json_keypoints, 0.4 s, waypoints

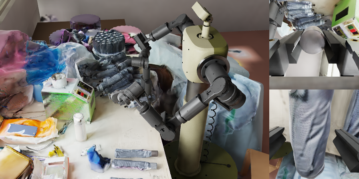R 277 -235 20, -3 -15 -99, 38 -92 13, 75. L 484 83 322, 7 -87 -50, 97 17 -17, 31. Camera 533 1500 1315, -8 -82 -56, -99 10 0
{"right": {"points": [280.9, -217.3, 139.0, 259.1, -192.0, 14.4, 294.6, -278.9, 26.4]}, "left": {"points": [476.3, 187.3, 381.8, 509.1, 87.8, 317.9, 459.4, 79.0, 326.6]}}

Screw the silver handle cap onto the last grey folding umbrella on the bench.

{"right": {"points": [324.4, -203.9, 138.3, 311.1, -174.7, 14.3, 345.0, -257.1, 23.7]}, "left": {"points": [476.4, 187.3, 381.7, 494.0, 85.1, 320.5, 474.6, 81.7, 324.0]}}
